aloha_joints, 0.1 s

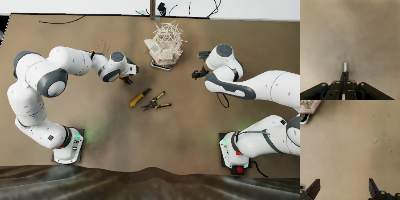R joints 37 -16 -6 -152 -5 141 28, 369 -308 188, 10 1 -100, 12 -99 0, 90. L joints -30 23 -10 -133 12 155 -7, 402 185 24, 0 -1 -100, -68 -73 0, 3. Camera -149 -15 1273, 32 2 -95, 3 -100 -1
[-0.515, 0.397, -0.179, -2.314, 0.208, 2.713, -0.114, 0.04, 0.644, -0.281, -0.099, -2.657, -0.096, 2.466, 0.487, 1.00]

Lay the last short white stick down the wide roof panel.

[-0.492, 0.325, -0.208, -2.308, 0.176, 2.664, -0.071, 0.00, 0.644, -0.281, -0.099, -2.657, -0.096, 2.466, 0.487, 1.00]
